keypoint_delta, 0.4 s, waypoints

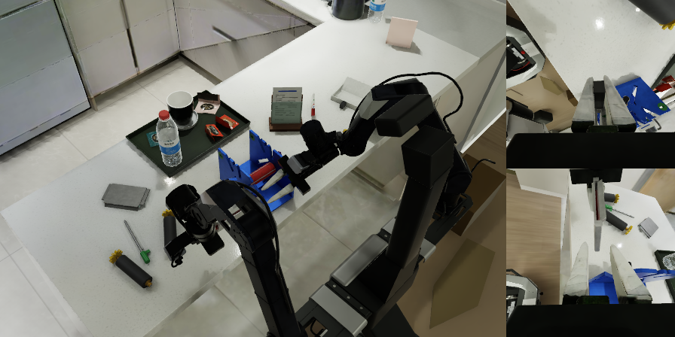R 37 982 771, -82 36 -45, -57 -35 75, 27. L -121 1048 680, -2 91 41, -57 -35 74, 12. Camera 1148, 0 75 66, 100 0 0

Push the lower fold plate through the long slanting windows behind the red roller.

R483437539532590518483528641 L461532579453462533436465557
